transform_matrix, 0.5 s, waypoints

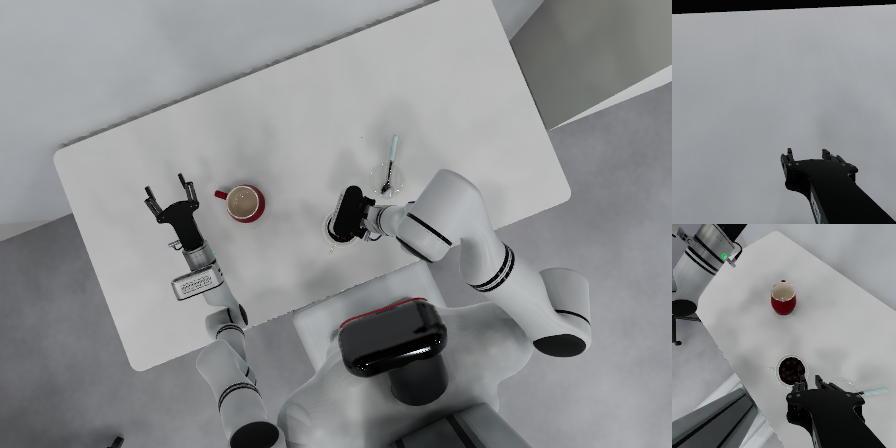R 270 -56 146, 22 23 -95, 72 -70 0, 21. L 483 272 257, 95 -6 31, -3 -100 -9, 62. Camera 229 9 1301, 4 -2 -100, -42 -91 0
right matrix: 0.661 0.719 0.216 0.270 0.682 -0.695 0.226 -0.056 0.313 -0.002 -0.950 0.146; gripper: 0.021
left matrix: -0.316 -0.030 0.948 0.483 -0.077 -0.995 -0.057 0.272 0.946 -0.091 0.312 0.257; gripper: 0.062

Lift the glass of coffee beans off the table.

right matrix: 0.662 0.718 0.212 0.288 0.683 -0.696 0.222 -0.051 0.307 -0.002 -0.952 0.078; gripper: 0.020
